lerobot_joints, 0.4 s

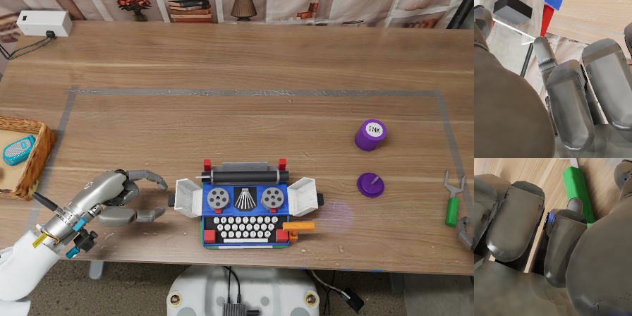R joints -112 -66 29 -88 -122 2 -48, 383 -516 42, 81 -31 -50, -36 -93 0, 37, tips -65 -140 231, -62 -188 232, -30 -138 134, -6 -138 134, 8 -149 123. L joints 78 27 -10 -95 13 -40 -25, 411 179 110, 2 -80 -61, 100 2 0, 40, tips -68 140 222, -67 191 223, -35 150 122, -17 156 123, 5 158 114. Camera 182 13 778, 44 1 -90, 1 -100 -1
{"right_j1.pos": -111.9, "right_j2.pos": -65.9, "right_j3.pos": 29.3, "right_j4.pos": -88.1, "right_j5.pos": -122.0, "right_j6.pos": 2.0, "right_j7.pos": -48.2, "right_grip.pos": 38, "right_thumb_x.pos": -64.5, "right_thumb_y.pos": -140.4, "right_thumb_z.pos": 231.1, "right_index_x.pos": -61.6, "right_index_y.pos": -188.5, "right_index_z.pos": 232.3, "right_middle_x.pos": -30.0, "right_middle_y.pos": -138.2, "right_middle_z.pos": 133.6, "right_ring_x.pos": -6.1, "right_ring_y.pos": -138.1, "right_ring_z.pos": 134.5, "right_little_x.pos": 8.0, "right_little_y.pos": -149.1, "right_little_z.pos": 123.0, "left_j1.pos": 78.2, "left_j2.pos": 27.4, "left_j3.pos": -10.0, "left_j4.pos": -94.6, "left_j5.pos": 12.7, "left_j6.pos": -39.9, "left_j7.pos": -25.0, "left_grip.pos": 42, "left_thumb_x.pos": -67.8, "left_thumb_y.pos": 140.1, "left_thumb_z.pos": 221.7, "left_index_x.pos": -67.4, "left_index_y.pos": 191.4, "left_index_z.pos": 222.8, "left_middle_x.pos": -35.1, "left_middle_y.pos": 150.2, "left_middle_z.pos": 122.3, "left_ring_x.pos": -16.6, "left_ring_y.pos": 155.7, "left_ring_z.pos": 122.7, "left_little_x.pos": 4.8, "left_little_y.pos": 158.4, "left_little_z.pos": 114.0}

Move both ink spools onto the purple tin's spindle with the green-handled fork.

{"right_j1.pos": -104.8, "right_j2.pos": -68.9, "right_j3.pos": 21.9, "right_j4.pos": -88.7, "right_j5.pos": -120.2, "right_j6.pos": 3.6, "right_j7.pos": -44.0, "right_grip.pos": 40, "right_thumb_x.pos": -64.5, "right_thumb_y.pos": -140.4, "right_thumb_z.pos": 231.0, "right_index_x.pos": -61.7, "right_index_y.pos": -188.5, "right_index_z.pos": 232.3, "right_middle_x.pos": -30.0, "right_middle_y.pos": -138.3, "right_middle_z.pos": 133.5, "right_ring_x.pos": -6.1, "right_ring_y.pos": -138.1, "right_ring_z.pos": 134.5, "right_little_x.pos": 8.0, "right_little_y.pos": -149.1, "right_little_z.pos": 123.0, "left_j1.pos": 78.2, "left_j2.pos": 27.4, "left_j3.pos": -10.0, "left_j4.pos": -94.6, "left_j5.pos": 12.7, "left_j6.pos": -39.9, "left_j7.pos": -25.0, "left_grip.pos": 45, "left_thumb_x.pos": -67.8, "left_thumb_y.pos": 140.3, "left_thumb_z.pos": 221.6, "left_index_x.pos": -67.2, "left_index_y.pos": 190.8, "left_index_z.pos": 222.8, "left_middle_x.pos": -35.2, "left_middle_y.pos": 150.2, "left_middle_z.pos": 122.3, "left_ring_x.pos": -16.6, "left_ring_y.pos": 155.7, "left_ring_z.pos": 122.7, "left_little_x.pos": 4.7, "left_little_y.pos": 158.4, "left_little_z.pos": 113.9}
